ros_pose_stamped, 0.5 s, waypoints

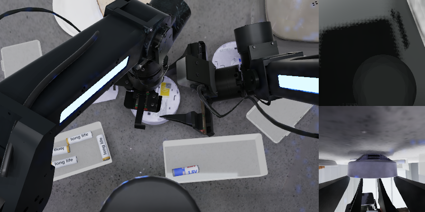R 394 -18 47, -2 91 -41, -100 -2 1, 82. L 396 13 52, 0 -1 -100, -99 17 0, 33. Camera 158 -4 719, 30 0 -95, -2 -100 0
right_pose: {position: {x: 0.3938, y: -0.0179, z: 0.0470}, orientation: {x: -0.597, y: 0.592, z: 0.389, w: 0.377}}
right_gripper: {position: 0.0821}
left_pose: {position: {x: 0.3960, y: 0.0133, z: 0.0520}, orientation: {x: 0.646, y: -0.764, z: 0.003, w: 0.003}}
left_gripper: {position: 0.0325}

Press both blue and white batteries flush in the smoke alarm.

right_pose: {position: {x: 0.3936, y: -0.0225, z: 0.0335}, orientation: {x: -0.600, y: 0.615, z: 0.369, w: 0.354}}
right_gripper: {position: 0.0820}
left_pose: {position: {x: 0.3961, y: 0.0136, z: 0.0504}, orientation: {x: 0.646, y: -0.763, z: 0.002, w: 0.003}}
left_gripper: {position: 0.0324}
